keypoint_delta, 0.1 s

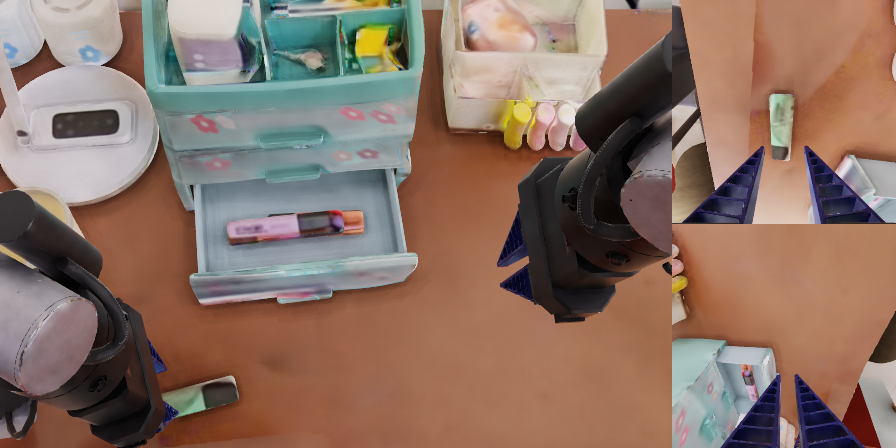R 146 714 302, -19 97 15, 10 17 -98, 16. L -157 812 227, 17 98 6, -32 -1 95, 42. Camera 859, 0 90 44, 100 0 0

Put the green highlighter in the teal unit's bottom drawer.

R500500500500501496499499505 L499523498503501495498500503
